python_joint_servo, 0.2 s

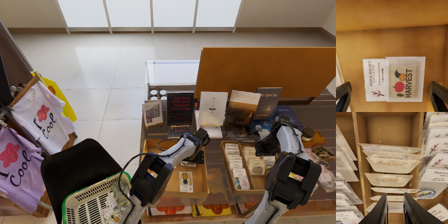R joints -30 115 96 -65 -4 -29, 360 -422 100, 12 1 -99, -1 -100 -1, 21. L joints -41 133 106 -52 -7 -33, 381 -81 27, 23 -4 -97, -15 -99 0, 98. Camera -51 53 876, 67 -4 -74, -4 -100 2
right.servo_j([-0.518, 2.009, 1.673, -1.132, -0.066, -0.505])
right.gripper.move(0.021)
left.servo_j([-0.724, 2.316, 1.842, -0.901, -0.124, -0.568])
left.gripper.move(0.098)

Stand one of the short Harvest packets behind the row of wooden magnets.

right.servo_j([-0.493, 1.934, 1.701, -1.173, -0.087, -0.468])
right.gripper.move(0.063)
